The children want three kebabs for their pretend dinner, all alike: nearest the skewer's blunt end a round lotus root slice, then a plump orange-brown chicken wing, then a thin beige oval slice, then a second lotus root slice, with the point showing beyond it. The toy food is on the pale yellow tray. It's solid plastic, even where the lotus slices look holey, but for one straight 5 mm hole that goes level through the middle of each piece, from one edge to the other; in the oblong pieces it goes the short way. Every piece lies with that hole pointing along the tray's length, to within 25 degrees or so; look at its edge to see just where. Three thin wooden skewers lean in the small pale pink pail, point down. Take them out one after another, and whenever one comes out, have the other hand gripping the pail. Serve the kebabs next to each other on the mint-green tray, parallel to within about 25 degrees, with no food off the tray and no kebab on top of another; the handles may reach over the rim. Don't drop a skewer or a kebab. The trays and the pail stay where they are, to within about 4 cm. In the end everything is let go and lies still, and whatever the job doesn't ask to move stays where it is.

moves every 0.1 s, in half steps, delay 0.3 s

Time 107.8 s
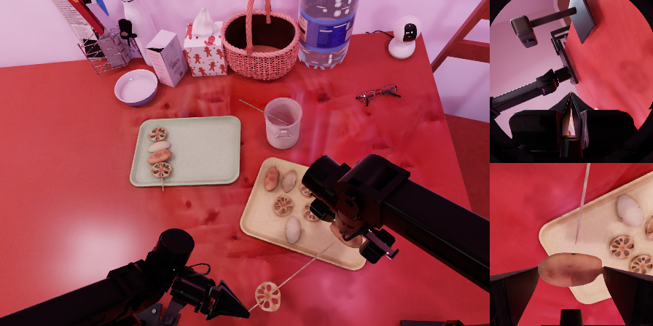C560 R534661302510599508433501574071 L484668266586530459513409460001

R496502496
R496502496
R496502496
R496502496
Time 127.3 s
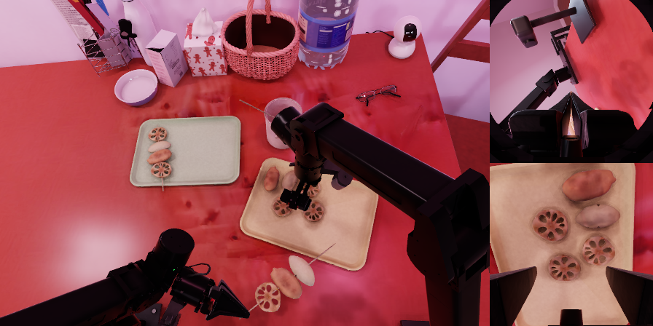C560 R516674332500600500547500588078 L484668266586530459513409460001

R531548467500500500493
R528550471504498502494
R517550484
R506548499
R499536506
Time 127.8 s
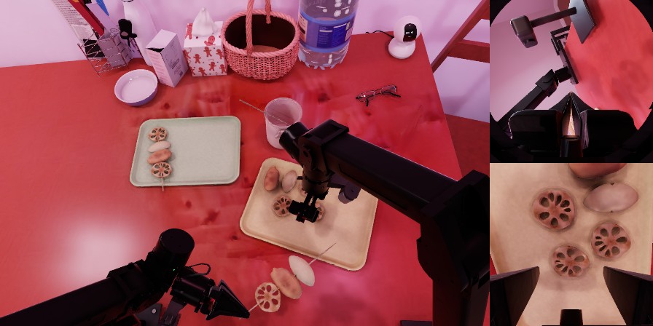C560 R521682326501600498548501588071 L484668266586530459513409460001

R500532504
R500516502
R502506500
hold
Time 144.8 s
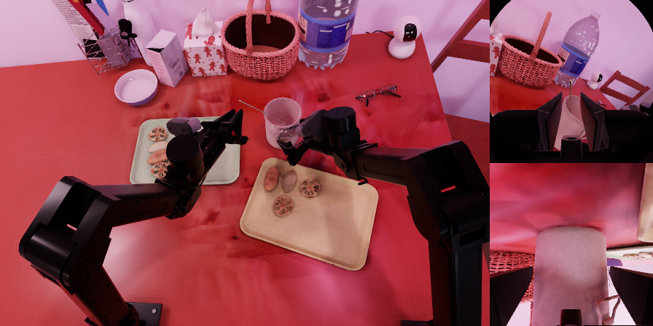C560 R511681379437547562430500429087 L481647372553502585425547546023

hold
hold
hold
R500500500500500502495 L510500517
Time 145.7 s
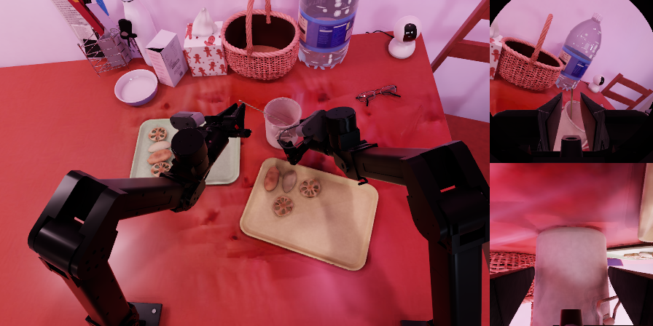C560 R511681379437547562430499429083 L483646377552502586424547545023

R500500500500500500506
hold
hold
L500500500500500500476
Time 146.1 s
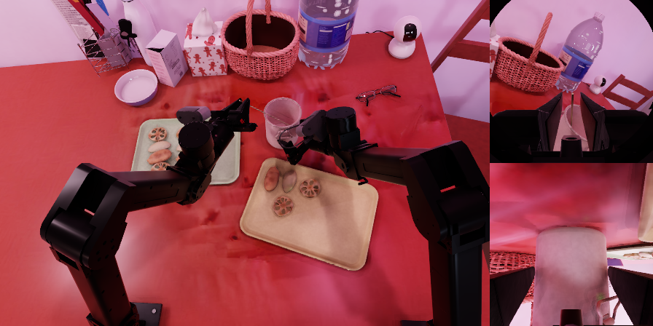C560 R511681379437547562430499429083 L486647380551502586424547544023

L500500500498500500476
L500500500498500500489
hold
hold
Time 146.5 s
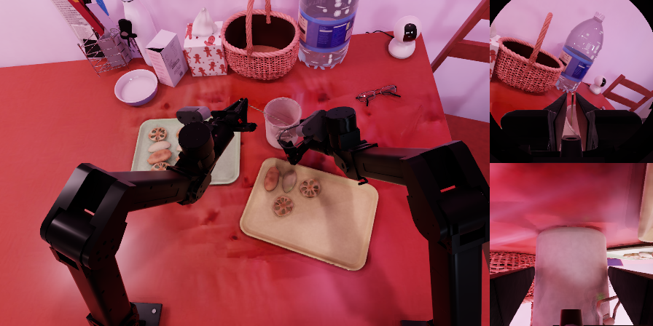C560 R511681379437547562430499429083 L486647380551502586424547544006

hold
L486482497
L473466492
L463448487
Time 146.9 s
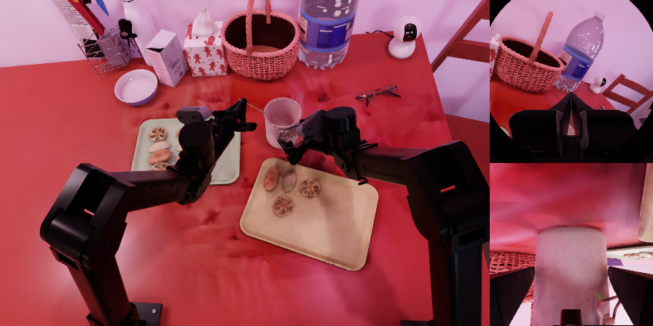C560 R511681379437547562430499429083 L486647380551502586424547544001

L455444486
L448432480
L440424477
L438418475
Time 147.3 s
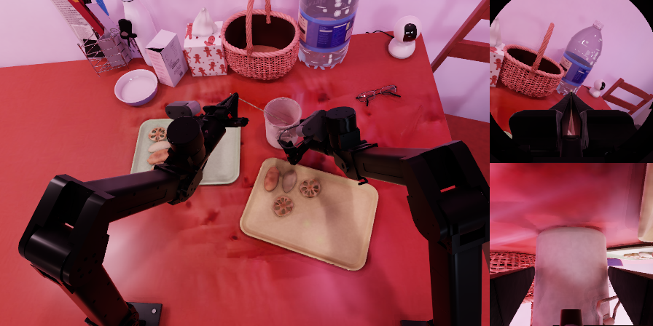C560 R511681379437547562430499429083 L480639379550502587423548543001

L438420477
L450432480
L460446483
L479476490
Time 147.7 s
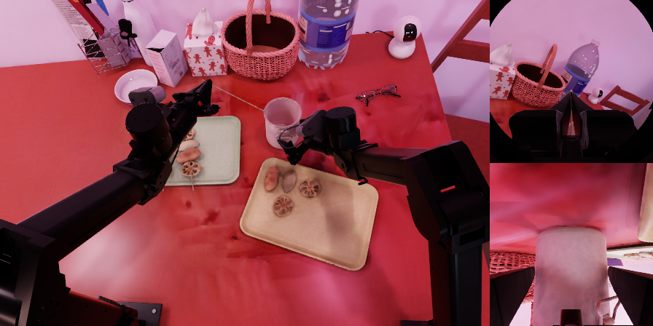C560 R511681379437547562430499429083 L468623375549501587423548543001

L495492494
L504500498
L504496500
L502496500
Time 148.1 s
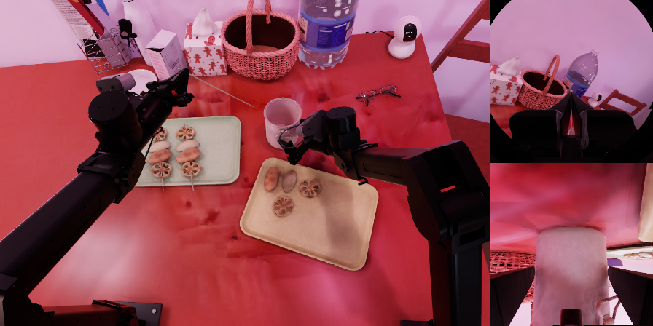C560 R511681379437547562430499429083 L460614373549502587423548542001

L502496500
hold
hold
hold
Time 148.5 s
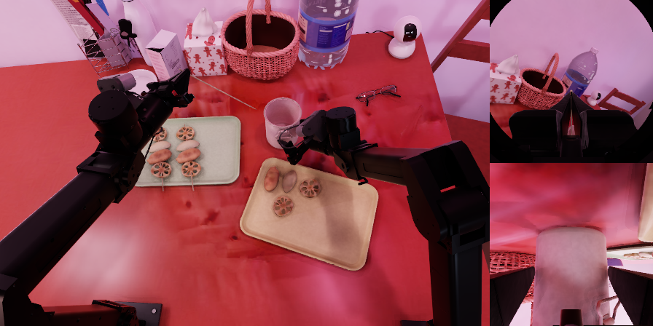C560 R511681379437547562430499429083 L460614373550503586424548543001

hold
R500500500500500500514 L508510475514512517499
R500500500500500500505 L516524450527522532499
L524532430538530543499
L526532425542534544499
L525532423544534544499
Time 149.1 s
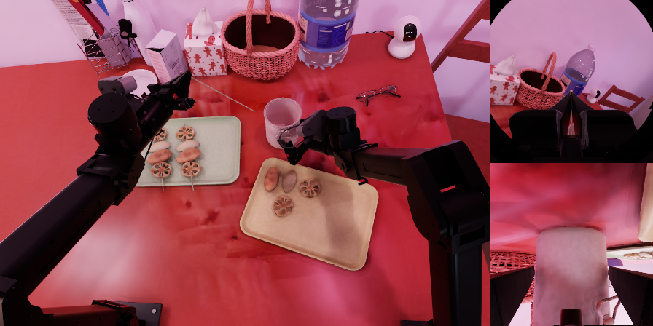C560 R511681379437547562430499429085 L461615370554502584423542549001

L525536421546534544499
L525538419548534542499
L527538419548534542499
L527540419550534540499
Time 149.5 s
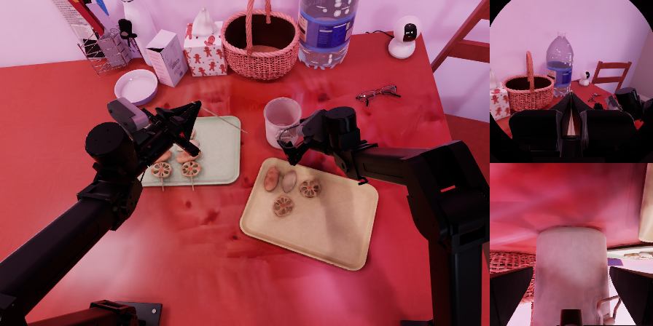C560 R511681379437547562430499429087 L466622356571500570430506571001

L525544418551534538499
L525548418551536536499
L527546415553536533499
L527548415553536529499
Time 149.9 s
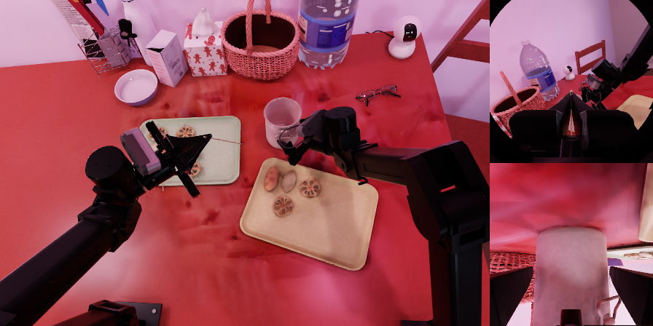C560 R511681379437547562430499429087 L470629341585501553450467580001

L525552414553536527499
L525554414552538526499
L525556414554538525499
L525558414554538521499
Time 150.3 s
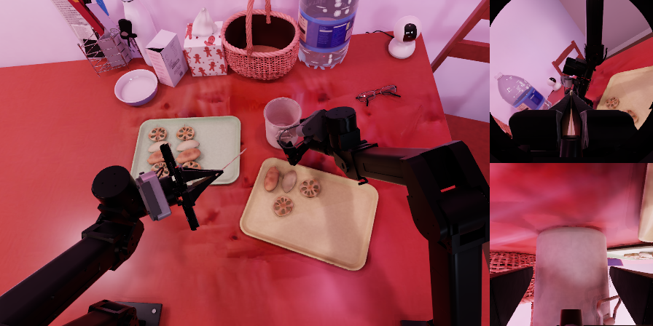C560 R511681379437547562430499429087 L475637326594504533478433571001

L523560414554538519499
R515496485 L523560414554540515499
R531494469 L521560414553540513499
R539482462489498489500 L521560414553542511499
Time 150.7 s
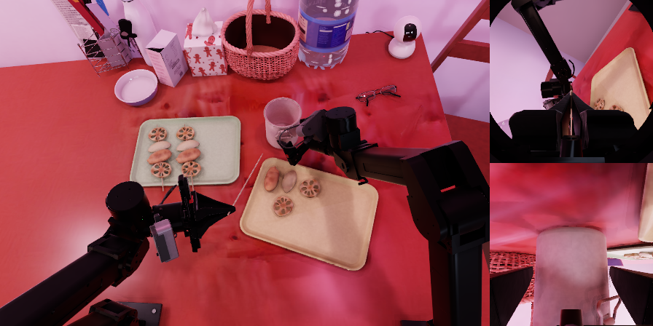C560 R511681379437547562430499429087 L480645310599510512504410544001

R537470467480498476500 L521560414551542510499
R527474464469498465500 L519562414551544508499
R525486464460498455500 L517562418553544505499
R520498456454498452500 L516560426549540504499
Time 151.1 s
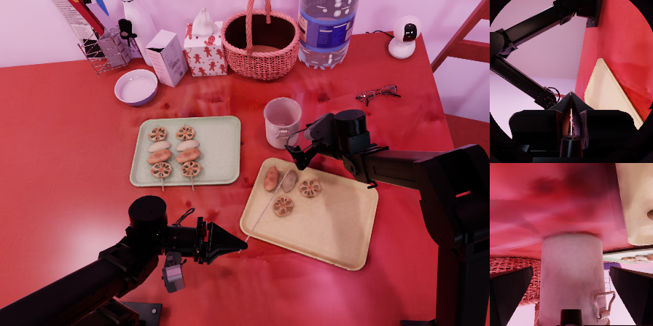C560 R517680374439553559430498429087 L485655294598518490519402507001

R515502444452498452500 L514556433545536504499
R510514435452498452500 L506534459526520504499
R510524429449496450500 L499516484510506503499
R507528421449496450500 L495510494
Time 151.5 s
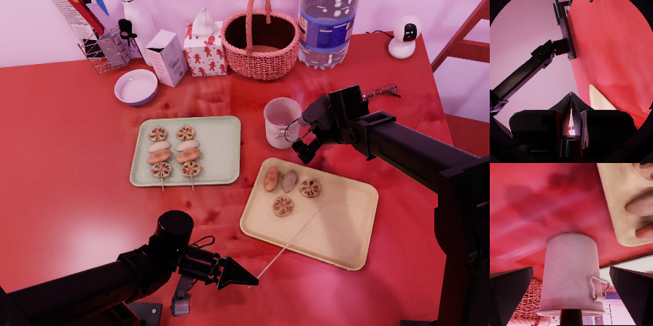C560 R520674370455578544430500429087 L489665279592527470517406470001

R506530413451496450500 L495510494
R509530417458498458500 L496508496
R509528425465498465500 L496508496
R510514455478500480500 L496506496
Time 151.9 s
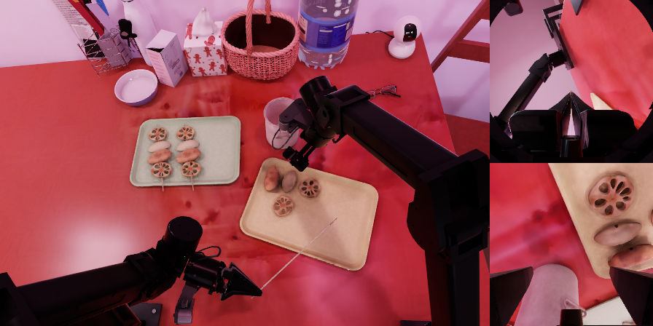C560 R519677359481597518432500427087 L490668276590530467515410460001

R510504479491500491500 L498504498
R507498493
R506498495
R506498497
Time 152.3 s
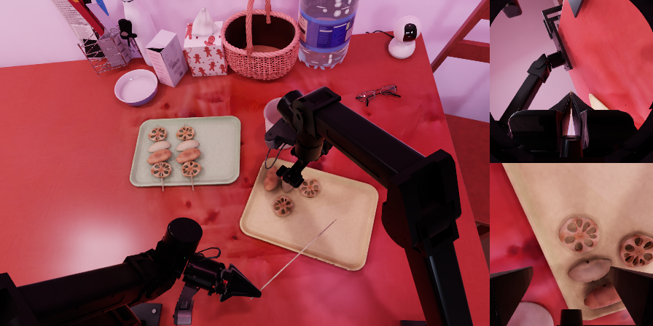C560 R519681348498600500434499425087 L490669275589531467517409461001

R506496497
R504498498
R502498498
hold
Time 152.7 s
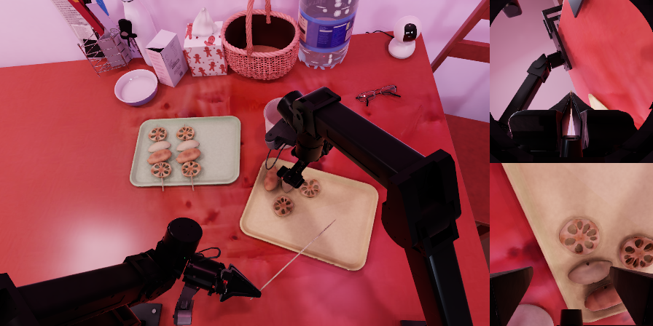C560 R520681348499600500434499425087 L490669275589531467517409461001

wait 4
R508514479500500498495
R517528460500500500495
R511540469500500500493
R501546488502500502493
R496542498502500502493
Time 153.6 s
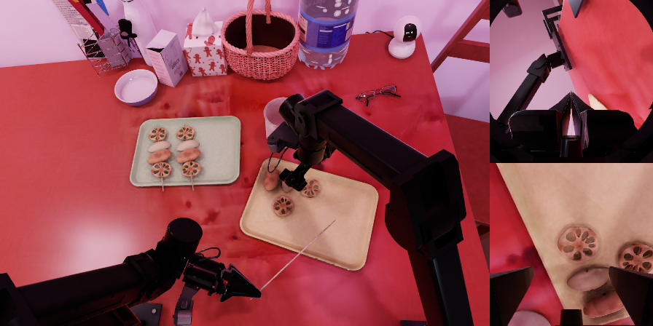C560 R522683344501600498433499425084 L490669275589531467517409462001

R494532503502500502493
R494520505502500502493
R496512500500500502495
R498506500
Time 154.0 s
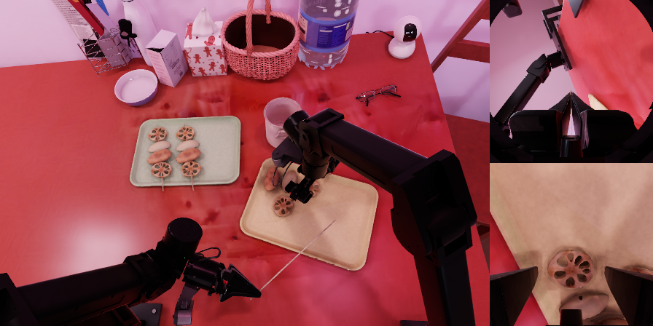C560 R523690341501600498433499425074 L490669275589531467517409462001

R496506500
R496504500
R496504500
R498504500
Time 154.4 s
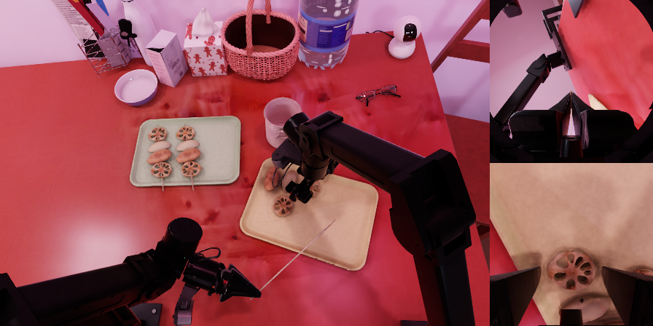C560 R523691341500600499433499425069 L490669275589531467517409462001

R498504498
hold
hold
hold
hold
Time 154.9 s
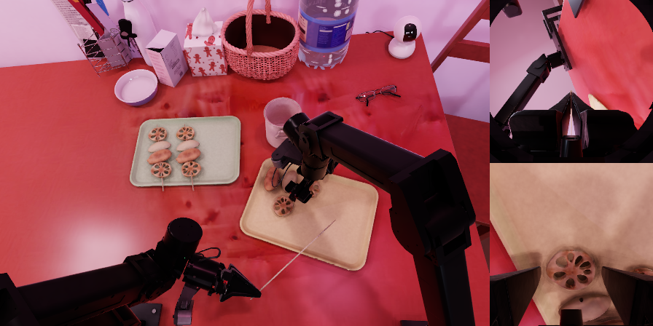C560 R523692341500600499433499425069 L490669275589531467517409462001

R500500500500500500495
R500500500500500500495
R500500500500500500493
R500500500500500500493
R500500500500500500493
R500500500500500500493
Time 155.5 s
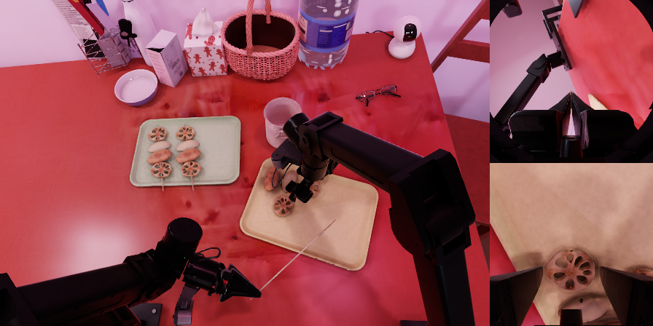C560 R523692341500600499433499425063 L490669275589531467517409462001

R500500500500500500493
R500500500500500500493
R500500500500500500495
R500500500500500500495
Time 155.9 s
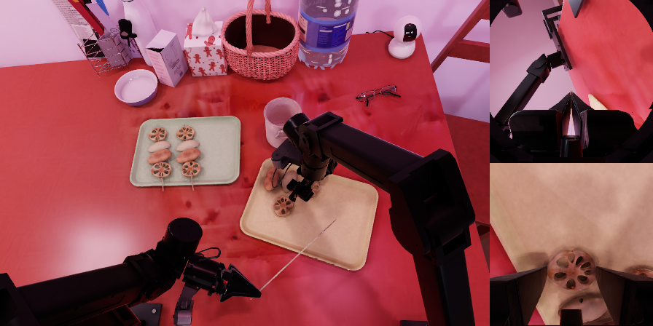C560 R523692341500600499433499425055 L490669275589531467517409462001

R500476500500500500506
R500452498500502500500
R509438489502522500500
R517436482504542500500
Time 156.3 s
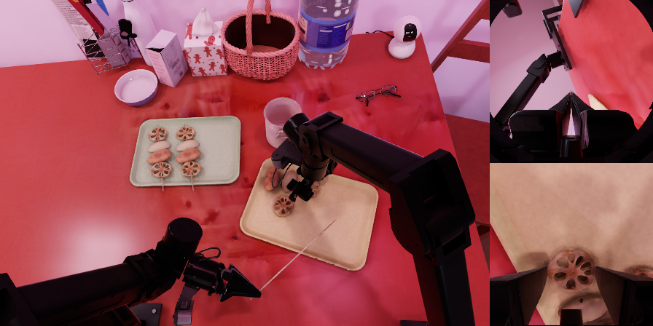C560 R523692341500600499433499425054 L490669275589531467517409462001

R522450476504558500500
R526462476504564498500
R528466475506568497500
R530464477506568497500
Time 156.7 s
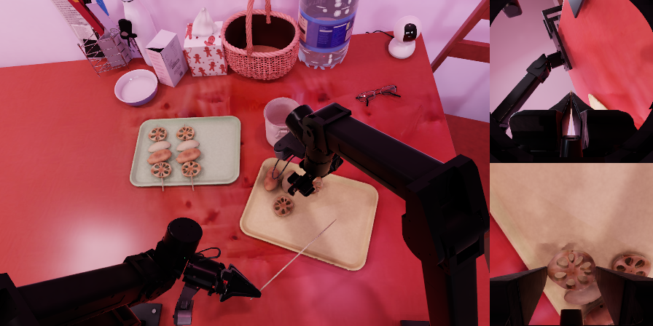C560 R524682339499600500422499437054 L490669275589531467517409462001

R530464479508568497500
R530466479508570497500
R530466477506570497500
R530466477506568497500
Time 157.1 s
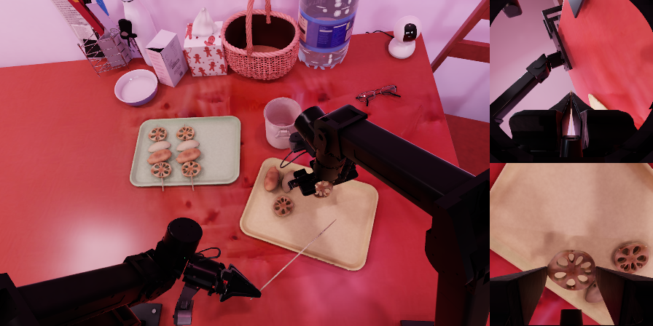C560 R528676333500600502404500474054 L490669275589531467517409462001

R532466475506568497500
R532468473508568495500
R532470471508570495500
R531470469508570495500
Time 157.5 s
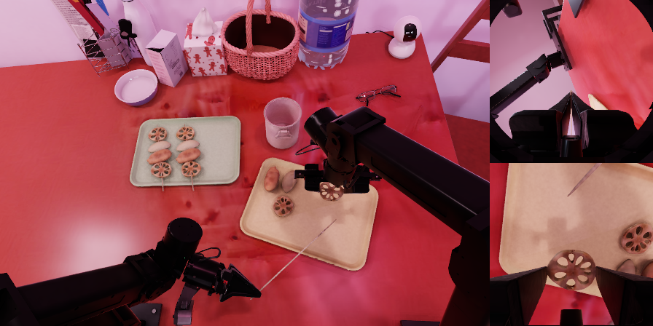C560 R532671329501600504401500516054 L490669275589531467517409462002

R529472465506568495500
R529474463506568495500
R515482463506554495500
R501486464505538493500
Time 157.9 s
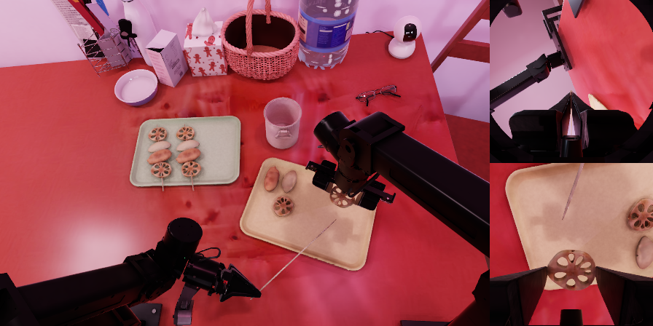C560 R537666322504600506417500556054 L490669275589531467517409462002

R500492480503520494500
R507492493504510496500
R512494501504504496500
R510494503504500496500
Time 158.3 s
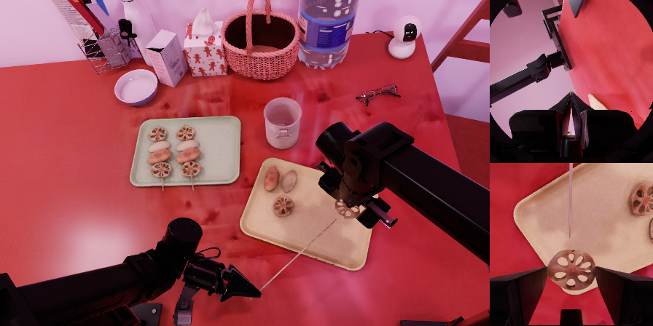C560 R537664315506600506437499577054 L490669275589531467517409462002

R510494503504500496500
R510494503504500496500
R508494501
R506496499
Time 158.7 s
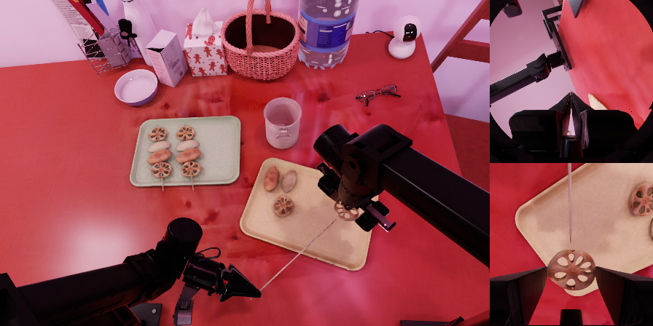C560 R537663315506600506439499579054 L490669275589531467517409462002

R504498500
hold
hold
hold
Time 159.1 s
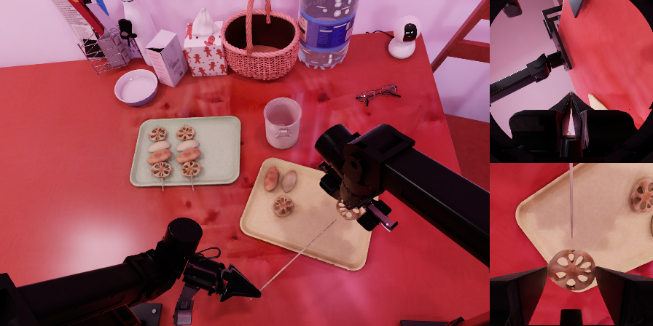C560 R538663315508599507439499579054 L490669275589531467517409462002

hold
R494500497502500498500
R487500491
R487500491
R489500493
R495500494
R496500496
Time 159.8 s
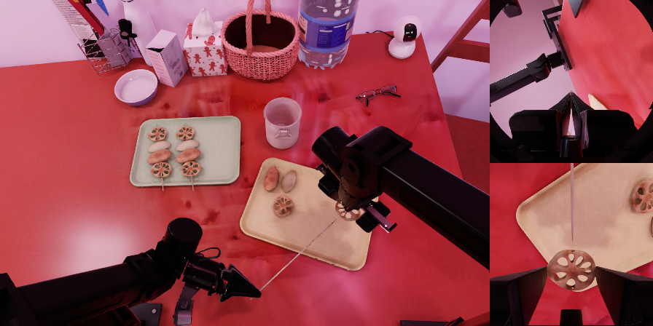C560 R537663314509599508438499579054 L490669275589531467517409462002

R496502496
R496502496
R496502498
R496500498
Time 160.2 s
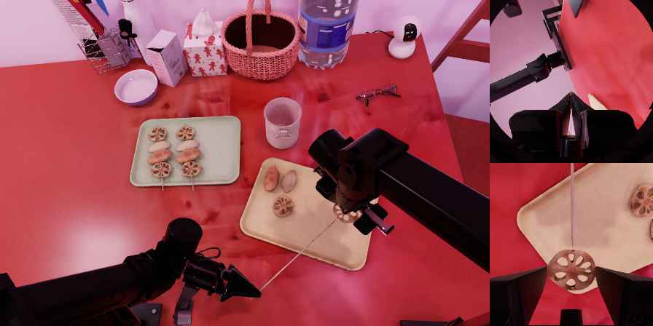C560 R536663313509599508438499579054 L490669275589531467517409462002

R496500498
R496500498
R496500498
R496500496
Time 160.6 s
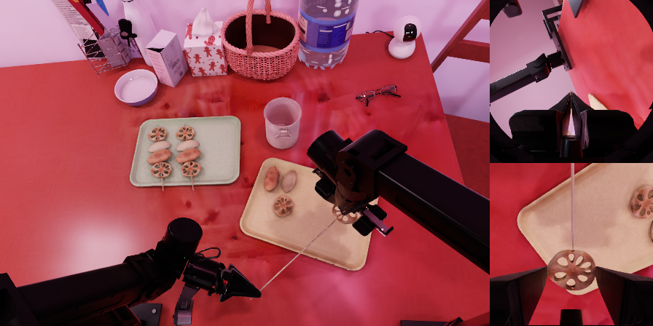C560 R535663313509599508438500579054 L490669275589531467517409462002

R494500497
R493502495
R489502493
R487502491
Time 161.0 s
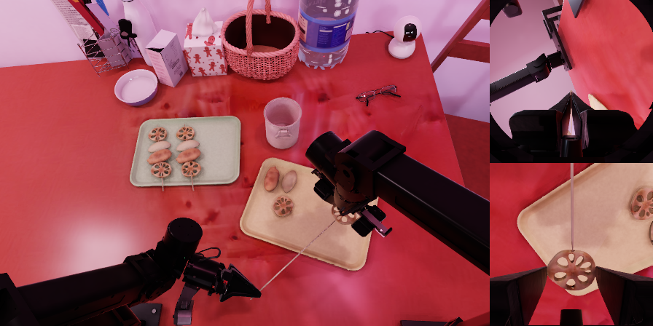C560 R535663313509599508439499579054 L490669275589531467517409462002

R492502495
R498502498
hold
hold
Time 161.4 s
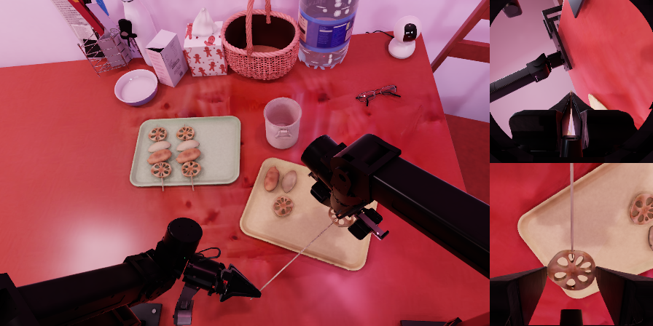C560 R533663311509599508438499579054 L490669275589531467517409462002

R474504480
R450508460
R429510444
R422512441
R420514437
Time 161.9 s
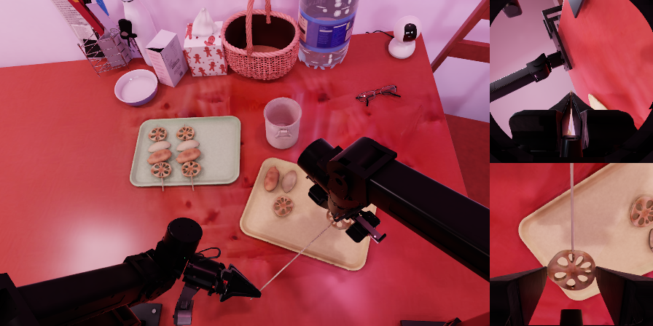C560 R530663309510599508438500579054 L490669275589531467517409462002

R420512437
R420512437
R420514437
R429512442
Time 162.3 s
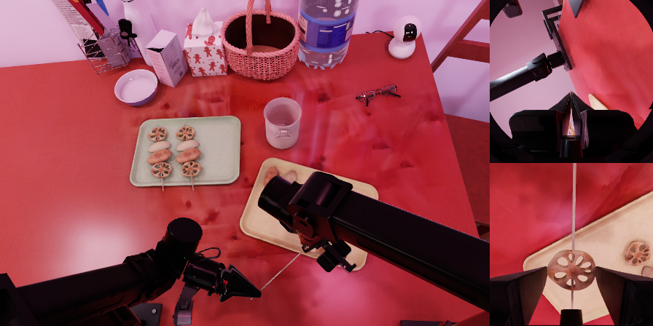C560 R515665297509599509437499578054 L490669275589531467517409461001

R439510449
R467506469
R489504485
R500502496
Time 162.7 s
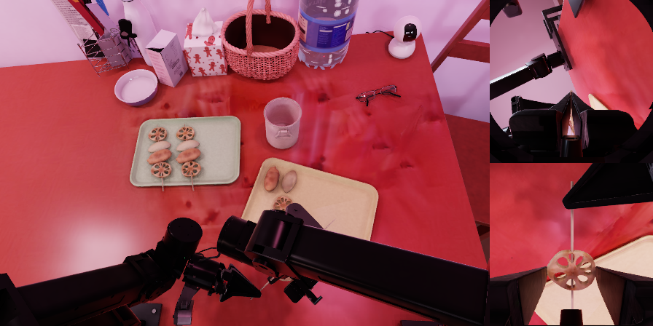C560 R501668286509599510437498578054 L490669275589531467517409461001

R500502496
R500502496
R500502496
hold
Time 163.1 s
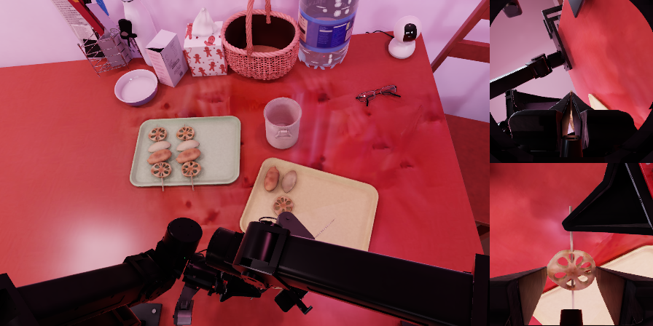C560 R498668284509599510438498579054 L490669275589531467517409461002

hold
hold
hold
R500500500500500500532
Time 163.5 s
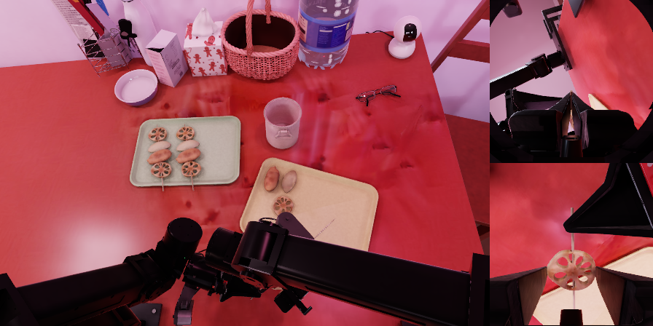C560 R498668283509599508439499579054 L490669275589531467517409461002

R500500500500500500532
R500500500500500500521
hold
hold
hold
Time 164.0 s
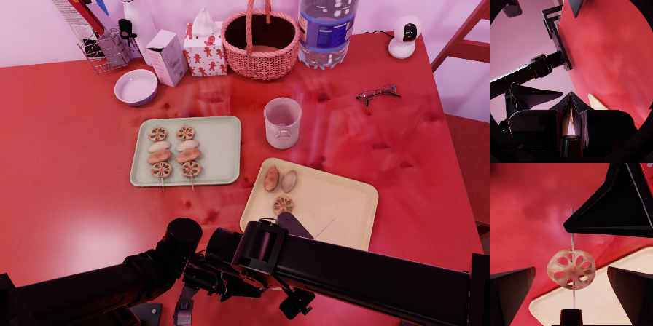C560 R498668283510599508439499579083 L490669275589531467517409462002

hold
R502476502
R502454502500502502500
R507458532499522506500
R513472561497542510500
R518492587497556514500
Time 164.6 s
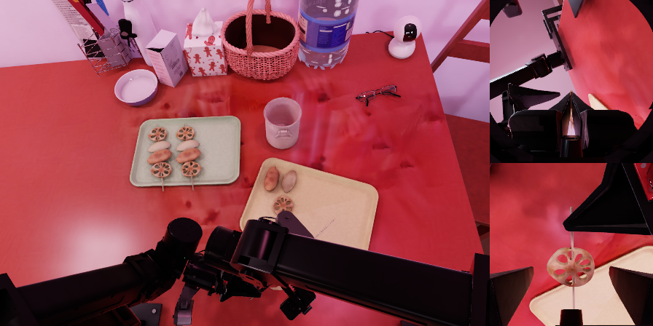C560 R498666283509599508439499579085 L490669275589531467517409462002

R516508593495558516500
R515524601496558518500
R516534609498556518500
R516544609499552516500
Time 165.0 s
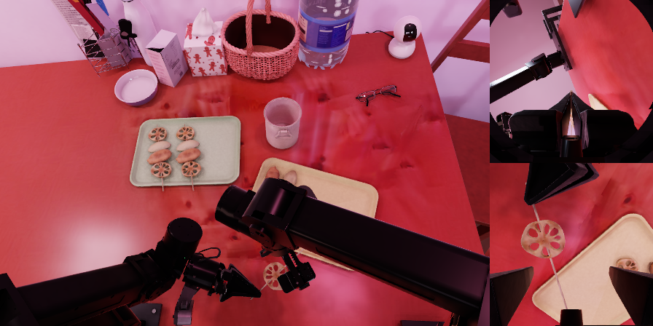C560 R500661296504600505463497593085 L490669275589531467517409462002

R513550607499548516500
R513552603499544516500
R513552603499542516500
R512544589499534514500
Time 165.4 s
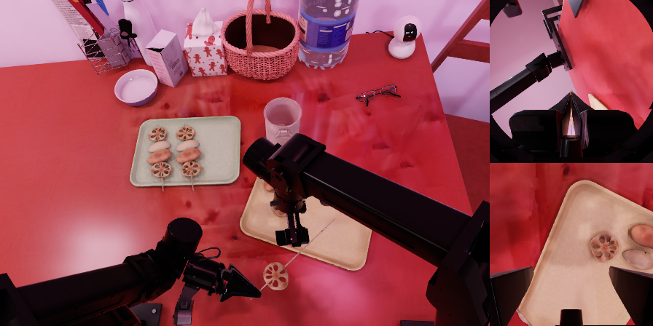C560 R505669316496600502499497600085 L490669275589531467517409462002

R508538574499528510500
R501520538501516506500
R497508512500506504500
R494500503
